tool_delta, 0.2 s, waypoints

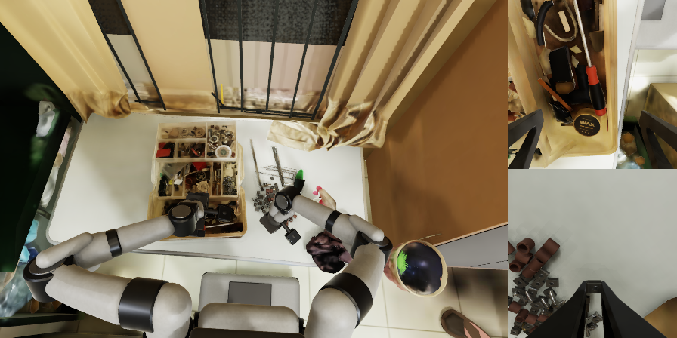R 93 1173 278, 0 100 0, -76 0 -65, 13. L -164 1016 255, 0 100 1, -6 1 -100, 89. Camera 1220, 1 92 39, 100 -1 0

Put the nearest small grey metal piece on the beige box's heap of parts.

R472502451503495513496 L501502501
